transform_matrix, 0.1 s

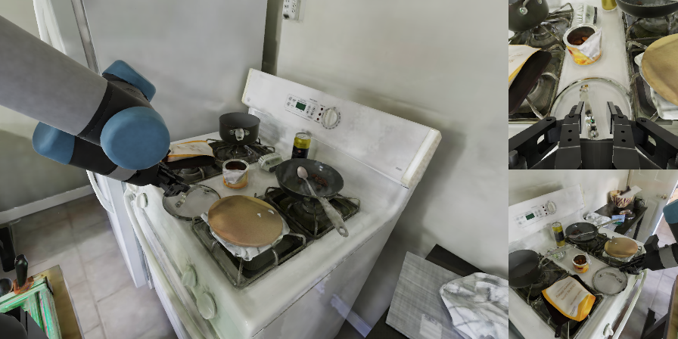R 411 143 110, 71 14 -69, 3 -98 -17, 27. Camera 221 -357 492, 55 64 -54, 78 -62 7
matrix: 0.702 0.029 0.712 0.411 -0.101 -0.985 0.140 0.143 0.705 -0.171 -0.688 0.110; gripper: 0.027

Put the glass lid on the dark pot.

matrix: 0.684 0.253 0.684 0.417 0.166 -0.967 0.192 0.159 0.710 -0.018 -0.704 0.103
